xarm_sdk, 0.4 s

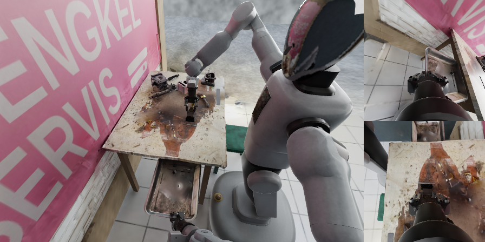R 404 -301 64, -1 22 -97, 100 1 -1, 40. L 405 286 -69, 51 -48 -72, 3 -82 57, 12. Camera 304 545 803, 13 -71 -69, -98 -19 0
right.set_servo_cartesian([404.3, -301.0, 64.3, -179.7, -12.8, 90.3])
right.set_gripper_position(338)
left.set_servo_cartesian([405.0, 285.6, -68.7, 141.5, -23.9, 20.0])
left.set_gripper_position(98)

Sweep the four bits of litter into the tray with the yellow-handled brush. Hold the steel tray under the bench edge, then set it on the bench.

right.set_servo_cartesian([404.4, -278.2, 42.9, -179.7, -12.9, 90.4])
right.set_gripper_position(0)
left.set_servo_cartesian([404.9, 285.7, -68.8, 141.5, -23.9, 20.0])
left.set_gripper_position(0)
